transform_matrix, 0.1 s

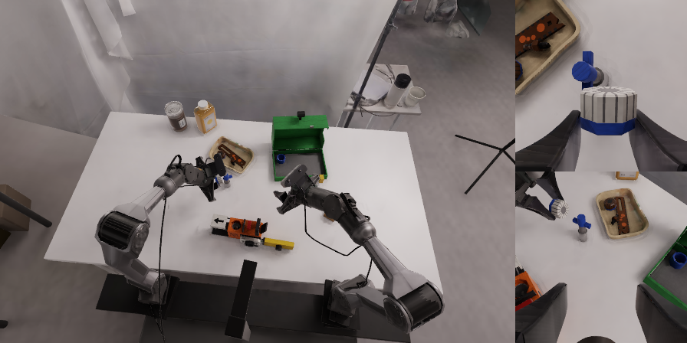R 272 -94 255, 52 57 -64, 75 -67 1, 53. L 355 149 123, 37 -30 -88, -89 -38 -25, 34. Camera -150 -30 1059, 51 2 -86, 6 -100 1
right matrix: 0.422 0.745 0.516 0.272 0.484 -0.667 0.567 -0.094 0.767 0.010 -0.642 0.255; gripper: 0.053
left matrix: 0.260 -0.891 0.373 0.355 -0.874 -0.381 -0.301 0.149 0.410 -0.248 -0.878 0.123; gripper: 0.034

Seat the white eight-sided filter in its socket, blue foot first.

right matrix: 0.485 0.771 0.413 0.275 0.455 -0.626 0.634 -0.080 0.747 -0.120 -0.654 0.260; gripper: 0.052
left matrix: 0.193 -0.846 0.497 0.337 -0.834 -0.408 -0.372 0.116 0.517 -0.342 -0.784 0.147; gripper: 0.000
